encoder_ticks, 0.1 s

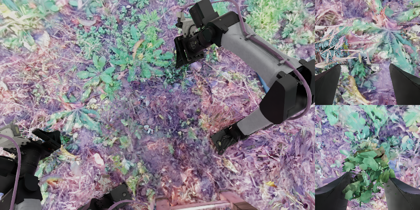R joints 2 102 81 -52 -24 8, 356 -224 286, 26 42 -87, 1 -90 -43, 49. L joints 19 72 41 -12 22 7, 327 361 303, 77 -13 -63, -4 -99 16, 78. Camera 145 -12 940, 16 -7 -99, -46 -89 -1
2072,3208,2969,1459,1777,2143,49,2263,2864,2518,1907,2298,2131,78

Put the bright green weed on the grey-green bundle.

2104,3175,2938,1515,1656,2209,5,2248,2845,2507,1915,2444,2223,78
